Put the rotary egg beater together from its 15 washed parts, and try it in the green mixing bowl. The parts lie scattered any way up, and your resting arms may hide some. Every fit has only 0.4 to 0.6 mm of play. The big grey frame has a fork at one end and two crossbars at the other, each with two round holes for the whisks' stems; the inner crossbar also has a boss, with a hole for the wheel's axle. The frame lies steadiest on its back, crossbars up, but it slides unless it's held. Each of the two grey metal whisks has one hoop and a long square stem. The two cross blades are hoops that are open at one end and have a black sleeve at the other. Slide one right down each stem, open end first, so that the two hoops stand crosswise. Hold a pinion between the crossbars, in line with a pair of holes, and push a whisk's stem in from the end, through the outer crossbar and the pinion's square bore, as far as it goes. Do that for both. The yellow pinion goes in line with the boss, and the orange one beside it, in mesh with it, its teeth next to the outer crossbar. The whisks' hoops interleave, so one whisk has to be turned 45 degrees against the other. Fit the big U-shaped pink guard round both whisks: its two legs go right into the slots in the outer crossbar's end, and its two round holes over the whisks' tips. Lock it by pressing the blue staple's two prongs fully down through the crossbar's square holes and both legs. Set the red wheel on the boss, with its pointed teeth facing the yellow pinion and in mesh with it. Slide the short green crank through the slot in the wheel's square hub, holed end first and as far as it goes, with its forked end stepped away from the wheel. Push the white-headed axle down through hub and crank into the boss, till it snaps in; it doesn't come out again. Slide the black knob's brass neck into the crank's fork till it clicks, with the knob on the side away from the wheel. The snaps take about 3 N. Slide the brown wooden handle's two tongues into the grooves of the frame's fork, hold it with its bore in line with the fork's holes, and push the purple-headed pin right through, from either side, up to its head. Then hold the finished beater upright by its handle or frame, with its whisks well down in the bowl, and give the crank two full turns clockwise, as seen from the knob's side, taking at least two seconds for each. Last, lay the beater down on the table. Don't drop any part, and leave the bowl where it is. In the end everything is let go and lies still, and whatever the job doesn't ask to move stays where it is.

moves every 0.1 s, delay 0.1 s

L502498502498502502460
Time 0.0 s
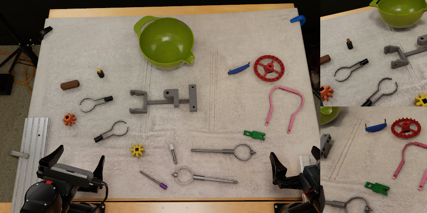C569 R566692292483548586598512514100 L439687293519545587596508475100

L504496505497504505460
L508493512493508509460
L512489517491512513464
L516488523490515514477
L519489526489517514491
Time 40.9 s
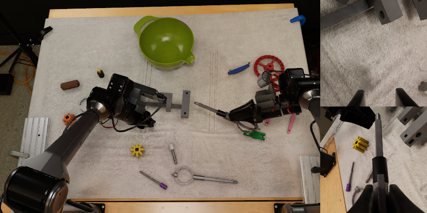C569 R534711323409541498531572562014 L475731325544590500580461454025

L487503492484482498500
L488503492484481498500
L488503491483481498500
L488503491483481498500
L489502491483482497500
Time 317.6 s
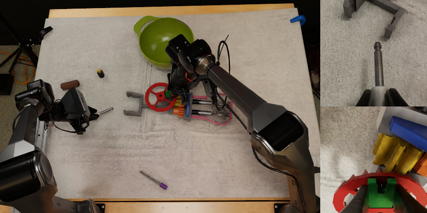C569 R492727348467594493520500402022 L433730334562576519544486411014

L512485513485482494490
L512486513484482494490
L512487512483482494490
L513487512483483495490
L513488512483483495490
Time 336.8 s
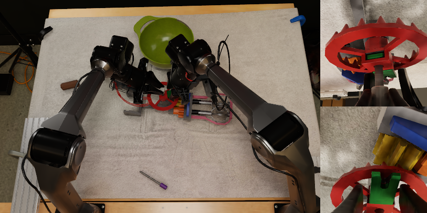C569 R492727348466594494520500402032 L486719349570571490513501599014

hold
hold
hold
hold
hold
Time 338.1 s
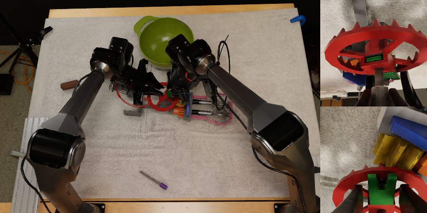C569 R492727348466594494520500402032 L486719349570571491513501599014

L499510500
L498512500500499501490
L498513500499499502490
L498512500
L498512500
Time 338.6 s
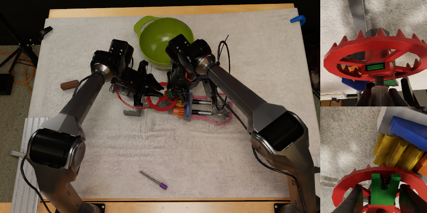C569 R492727348466594494520500402032 L486721349570571492512500599014

L498515500
L498517500
L498519500
L498517500
L498515500
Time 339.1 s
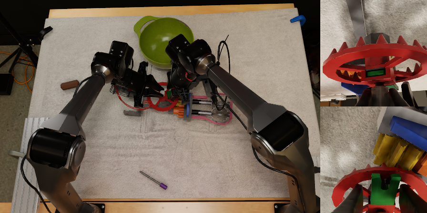C569 R492727348466594494520500402032 L486723349570571492512499599014

L498511500
L498511500
L498512500
L498511500
L498510500
L500500500500500500490
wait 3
L499502500500500501514
L499502500500500501508
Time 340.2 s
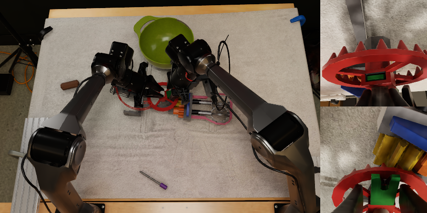C569 R492727348466594494520500402032 L486724349571570492512500599015

L500501500500500501505
hold
hold
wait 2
L500498500501502507500
L501496500502505514500
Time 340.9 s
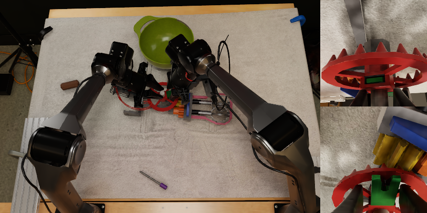C569 R492727348466594494520500402032 L486724349570571492511500599022

L502494500504506519500
L503492499504507521500
L503489498504507520500
L504488498504508520500
L503488498504508520500
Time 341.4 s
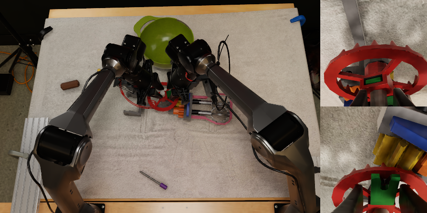C569 R492727348466594494520500402032 L485724349547588491519500598022

L503490498502505513500
L503492498501503507500
L503493499
L503494500
L504494500
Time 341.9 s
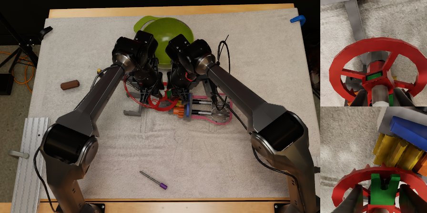C569 R492727348466594494520500402032 L485723349532594491524501597022

L504493499
L503494499
L502495499
L502496500
L501497500
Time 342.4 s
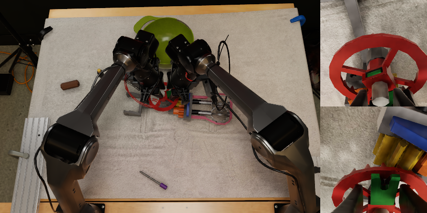C569 R492727348466594494520500402032 L486722349532594491525501597022

L501497500
L501498500
L501498500
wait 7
L500497500500500496500
L500494500499500492500
L499495500499500493500
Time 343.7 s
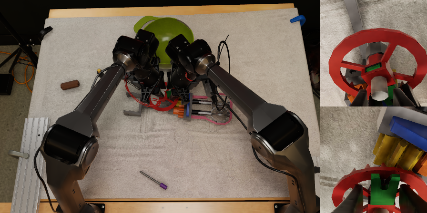C569 R492727348466594494520500402032 L487721349535593491525500597022

L497500500500499496500
L496503501
L497504501
L497504501
L497504501
